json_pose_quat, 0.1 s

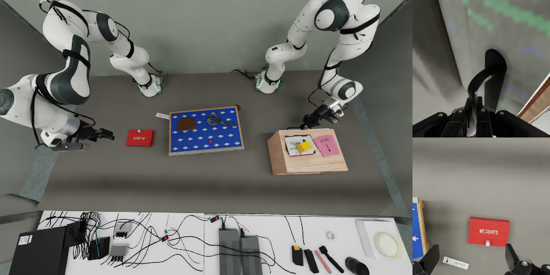R 612 -498 419, -4 3 -100, 6 -100 -3, 89. L 445 658 150, 48 -66 -58, 79 3 62, 11. Camera 833 38 1054, -33 -4 -94, 0 100 -4
{"right": {"position": [0.612, -0.498, 0.419], "rotation": [0.015, -0.999, -0.030, 0.019], "gripper": 0.089}, "left": {"position": [0.445, 0.658, 0.150], "rotation": [0.458, 0.695, 0.554, -0.017], "gripper": 0.011}}

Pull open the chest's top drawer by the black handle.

{"left": {"position": [0.374, 0.656, 0.150], "rotation": [0.453, 0.699, 0.553, -0.022], "gripper": 0.000}}
